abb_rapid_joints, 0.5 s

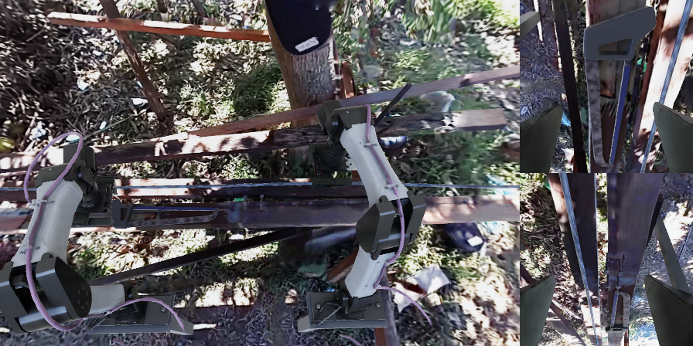R joints 11 106 108 -90 2 101, 340 -216 950, 4 -3 -100, -100 1 -4, 86. L joints 14 79 67 -66 -14 -80, 259 385 901, 14 30 -94, 98 8 18, 87. Camera -96 -25 1648, 53 -4 -84, -2 -100 3
T_ROB_R: MoveAbsJ [10.6,106.3,107.8,-89.8,2.1,101.4], vmax, fine, tool0;
T_ROB_R: g_MoveTo 86.3;
T_ROB_L: MoveAbsJ [14.4,79.0,67.3,-65.7,-14.4,-80.3], vmax, fine, tool0;
T_ROB_L: g_MoveTo 86.6;

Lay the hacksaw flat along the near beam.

T_ROB_R: g_MoveTo 86.9;
T_ROB_L: MoveAbsJ [14.1,79.1,68.2,-66.2,-13.2,-79.8], vmax, fine, tool0;
T_ROB_L: g_MoveTo 87.0;
